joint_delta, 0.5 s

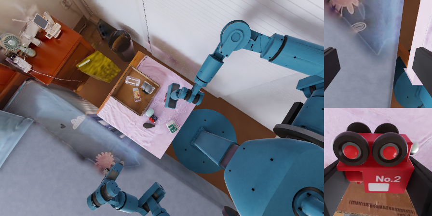R joints -8 100 -39 -80 -107 -48 81, 465 -94 78, 20 9 -98, -38 92 1, 49. L joints -118 -87 105 -109 -12 133 -23, 467 427 188, 2 0 -100, 3 -100 0, 72. Camera 429 21 1052, 3 -4 -100, -83 -56 0

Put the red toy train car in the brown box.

R524541579636565450505485 L497500500502499500500500
